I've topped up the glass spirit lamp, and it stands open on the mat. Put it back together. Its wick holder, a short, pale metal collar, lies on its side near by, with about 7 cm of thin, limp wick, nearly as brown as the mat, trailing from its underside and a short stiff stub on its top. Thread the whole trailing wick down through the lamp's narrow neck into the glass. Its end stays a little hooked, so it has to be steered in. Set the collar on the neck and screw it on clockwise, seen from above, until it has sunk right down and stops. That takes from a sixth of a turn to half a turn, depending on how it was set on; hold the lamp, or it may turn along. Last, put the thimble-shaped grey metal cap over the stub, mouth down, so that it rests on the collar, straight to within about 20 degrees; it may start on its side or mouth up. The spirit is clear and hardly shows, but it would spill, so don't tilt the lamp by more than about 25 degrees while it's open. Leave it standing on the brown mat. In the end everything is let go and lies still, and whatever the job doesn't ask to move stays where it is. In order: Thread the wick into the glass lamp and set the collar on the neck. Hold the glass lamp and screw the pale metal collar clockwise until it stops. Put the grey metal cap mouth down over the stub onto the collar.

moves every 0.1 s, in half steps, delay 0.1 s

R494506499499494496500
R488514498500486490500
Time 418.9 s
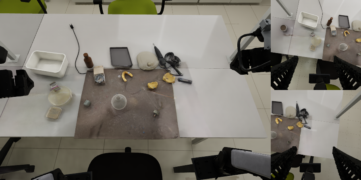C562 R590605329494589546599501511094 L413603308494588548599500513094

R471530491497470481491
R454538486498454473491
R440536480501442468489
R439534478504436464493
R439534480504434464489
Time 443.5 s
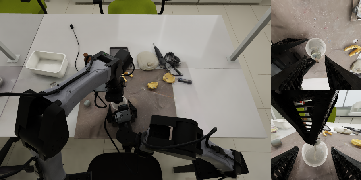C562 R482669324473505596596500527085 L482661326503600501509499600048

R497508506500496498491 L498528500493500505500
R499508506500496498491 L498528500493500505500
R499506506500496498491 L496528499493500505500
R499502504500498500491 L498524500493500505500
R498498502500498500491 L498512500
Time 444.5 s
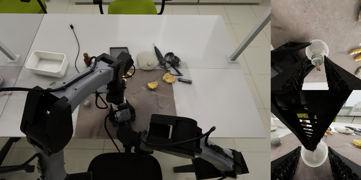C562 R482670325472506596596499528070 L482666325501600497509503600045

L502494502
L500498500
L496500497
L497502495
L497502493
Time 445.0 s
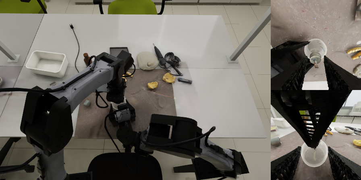C562 R482670325472506596596499528070 L482665326502600499509501600045

L499502494
L497502495
L497502495
L498502498
hold
L496502501
L495502505
L495502505500500500495
L497502504500500500495
L497502504
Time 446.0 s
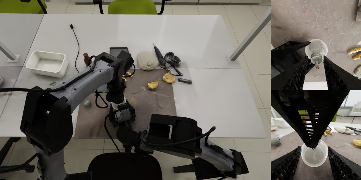C562 R482670325472506596596499528070 L482665326501600498509502600042

L497502504
L497502504
L497502504
L497502504500500500495
L497500504500500500495
L497500504500500500495
L497500504
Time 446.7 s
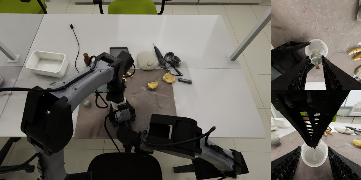C562 R482670325472506596596499528070 L482665326501600497508502600035

L499498504
L499498504
hold
hold
L500498500500500500495
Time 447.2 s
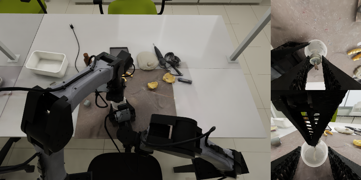C562 R482670325472506596596499528070 L481665326501600498508502600034

L500498500500500500495
L500500500500500500495
L500500500500500500495
L500500500500500500495
L500500500502500500495
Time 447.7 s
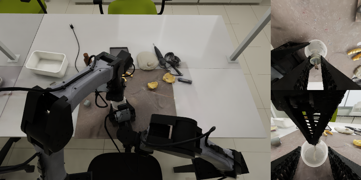C562 R482670325472506596596499528070 L481665326501600498508502600027

L500500500502500500495
L500500500502500500507
L500502500
L500504500
L500506500502520500500
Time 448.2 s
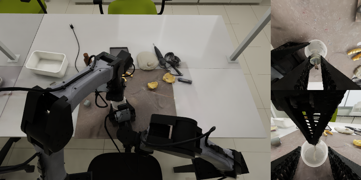C562 R482670325472506596596499528070 L481665326501600498508502600027

L500508500502540500500
L500508500502576500500
L500510500502606500500
L500510500502626500500
L500510500502636500500
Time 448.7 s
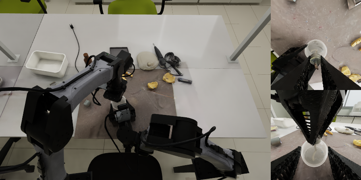C562 R482670325472506596596499529070 L481665326501600497543502590027

L500510500502642500500
L500512500502644500500
L500512500502648500500
L500512500502652500500
L500512498502636500500
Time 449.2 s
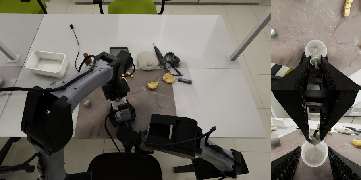C562 R482670325472506596596498528070 L482665326501600498594500533027

L498512498500616500500
L499512496500582502500
L499512494498552502500
L497512493498530502500
L497512491498520502500
